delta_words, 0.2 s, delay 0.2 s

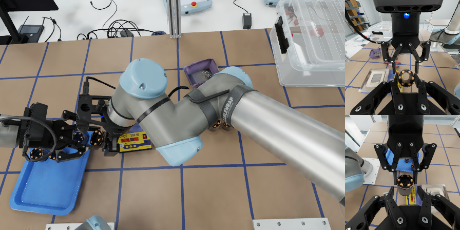R -225 536 177, -53 85 -7, -12 0 99, 72. L -251 528 172, 78 62 9, 12 0 -99, 51. Camera 793, -5 91 41, 100 6 0

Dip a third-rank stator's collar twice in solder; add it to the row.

R left 11 down 16 near 2 tipaway 0 open 1 L right 0 close 40
